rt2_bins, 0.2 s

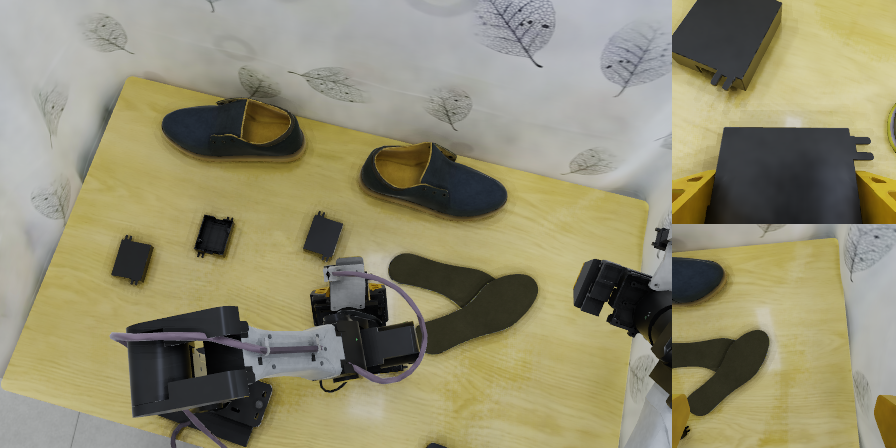R 274 -274 315, 48 0 -88, -1 -100 -1, 94. L 217 63 29, 64 21 -74, 39 -92 8, 64. Camera 29 23 1051, 27 9 -96, 32 -95 0

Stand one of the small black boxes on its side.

0 128 128 128 128 128 128 0 129 128 121 136 125 125 191
